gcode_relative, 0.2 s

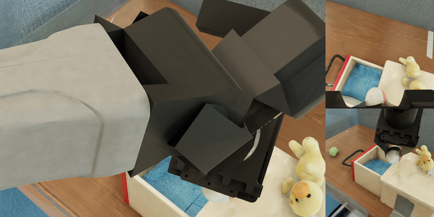R 257 -59 148, 55 19 -81, 31 -95 -1, 29. Camera 23 -181 593, 47 39 -79, 64 -77 0

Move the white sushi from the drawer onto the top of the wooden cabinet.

G91 G1 X-0.7 Y-20.8 Z2.4 A-1.1 B0.7 C0.7 S23.5
